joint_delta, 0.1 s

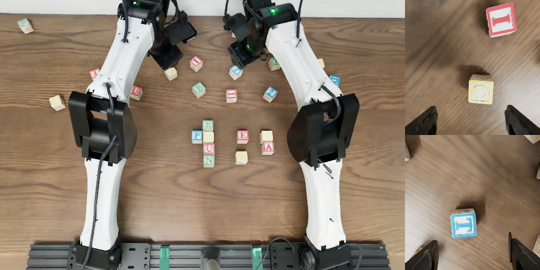R joints 15 143 136 -65 -3 -19, 540 -94 97, 29 13 -95, 57 -82 7, 54. L joints -12 143 137 -68 5 40, 536 118 97, 26 -14 -96, -78 -61 -12, 53. Camera 62 34 787, 32 -2 -95, 0 -100 2

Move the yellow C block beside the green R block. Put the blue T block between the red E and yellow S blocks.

R497518505510483481499 L502517509501509531501
